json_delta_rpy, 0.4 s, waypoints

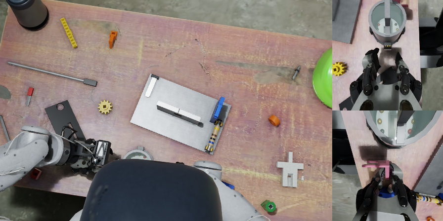R 177 -28 23, 0 36 -93, 100 0 0, 10. L 197 171 48, -1 -70 -71, -100 1 1, 42. Camera 181 -15 1303, 15 2 -99, 15 -99 0

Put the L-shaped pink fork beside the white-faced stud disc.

{"right": {"position": {"x": 0.1, "y": -0.5, "z": -9.8}, "rotation": {"roll": -0.1, "pitch": 0.0, "yaw": 0.0}, "grip": 0.00}, "left": {"position": {"x": -0.1, "y": 0.0, "z": 0.0}, "rotation": {"roll": 0.0, "pitch": -0.1, "yaw": 0.0}}}
